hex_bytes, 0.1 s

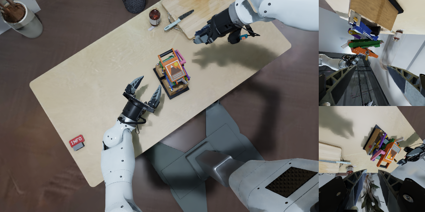R 133 639 360, -58 81 -1, -44 -32 -84, 26. L -36 716 214, 50 -13 85, -81 27 52, 77. Camera 903, 0 99 17, 100 0 0

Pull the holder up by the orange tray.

7D882F822833835730AA47DC8397B37D284F733003
